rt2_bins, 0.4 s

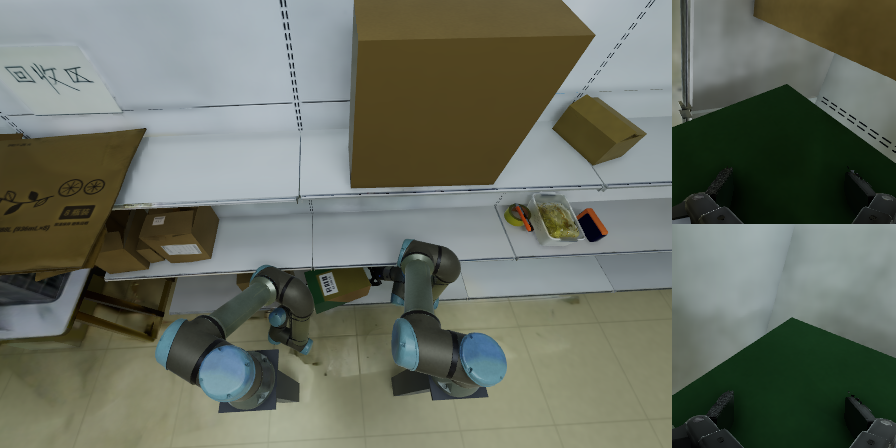R 568 -131 185, 35 66 -67, -75 -23 -62, 88. L 470 179 183, 63 -43 -65, 77 24 59, 88. Camera -87 43 1757, 53 -2 -85, -5 -100 -1

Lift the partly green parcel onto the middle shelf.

0 118 118 140 128 127 126 0 121 119 139 127 128 124 0
